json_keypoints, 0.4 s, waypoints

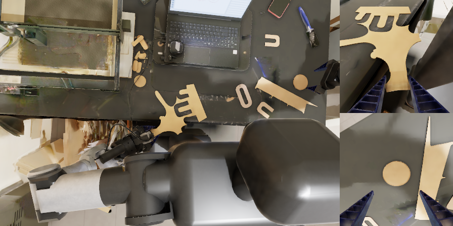R 322 -557 83, 0 0 -100, -90 45 0, 91. L 79 182 -2, 34 -75 -57, -91 -41 0, 45. Camera 159 202 992, 1 -9 -100, 0 -100 9
{"right": {"points": [321.5, -556.5, 203.2, 371.6, -581.4, 83.4, 272.3, -531.9, 83.0]}, "left": {"points": [37.8, 271.7, 66.6, 48.7, 168.7, -2.2, 108.3, 195.8, -2.2]}}

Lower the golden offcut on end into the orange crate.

{"right": {"points": [321.5, -556.5, 203.4, 372.0, -581.6, 83.6, 271.9, -531.8, 83.1]}, "left": {"points": [37.4, 272.0, 76.3, 69.0, 178.3, 7.6, 87.2, 186.6, 7.6]}}
